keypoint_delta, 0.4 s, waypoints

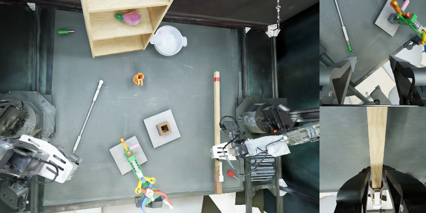R 461 802 -145, 0 97 -25, 100 0 0, 16. L -87 625 -94, 37 91 -19, 80 -41 -44, 55. Camera 850, 25 96 7, 97 -26 0

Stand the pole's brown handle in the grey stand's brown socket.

R425410496478501568444506581 L500500500504498498497501502
